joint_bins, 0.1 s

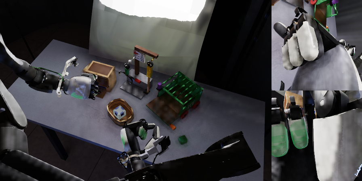R joints -70 -82 29 -154 -82 -43, 296 -104 136, 86 -40 -31, -42 -91 0, 0, tips 31 84 72, 35 62 76, 26 77 6, 42 73 -5, 58 70 -17. L joints 72 -46 61 33 -65 103, 403 244 90, 53 5 -85, 6 -100 -2, 39, tips 18 -101 74, 21 -41 88, 10 -74 11, 26 -74 1, 43 -74 -10. Camera -126 -221 880, 57 27 -77, 41 -91 0

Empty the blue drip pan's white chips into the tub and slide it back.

128 128 128 128 128 128 0 128 128 128 128 128 128 128 128 128 128 128 128 128 128 128 131 123 130 125 128 132 120 128 128 128 128 128 128 128 128 128 128 128 128 128 128 128
